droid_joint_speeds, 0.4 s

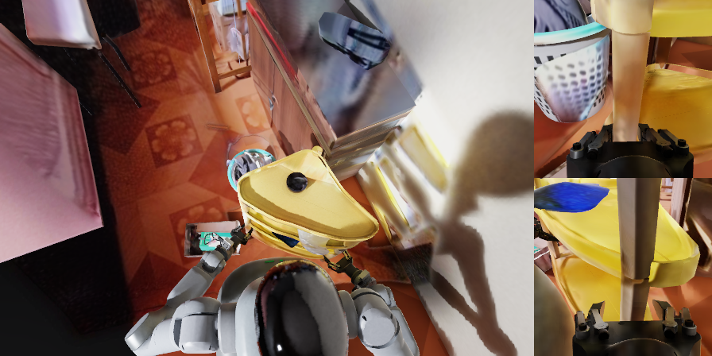R joints -116 62 41 106 12 10 -28, 228 -247 200, 70 48 -53, 57 -82 0, 67. L joints 73 -49 4 -94 -23 6 5, 375 112 139, 62 -52 -59, -64 -77 0, 31. Camera 78 45 1559, 36 -2 -93, -5 -100 0

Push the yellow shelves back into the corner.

[0.01, 0.00, 0.00, 0.00, 0.00, 0.00, 0.00, 0.36, 0.00, 0.00, 0.00, 0.00, 0.00, 0.00, 0.00, 1.00]
